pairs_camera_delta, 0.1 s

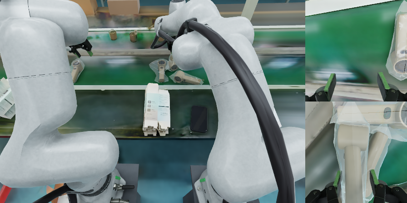R 159 -296 1052, 10 58 81, 72 52 -47, 52. L -404 -276 959, 25 55 79, -96 4 28, 76. Camera 717, -3 -59 -80

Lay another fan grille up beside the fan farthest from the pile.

R: position x=-2 y=-3 z=+8 rotation rx=+1.4 ry=-0.9 rz=+0.6 grip=-1 | L: position x=+30 y=-15 z=-2 rotation rx=-1.3 ry=+5.2 rz=-1.2 grip=-1
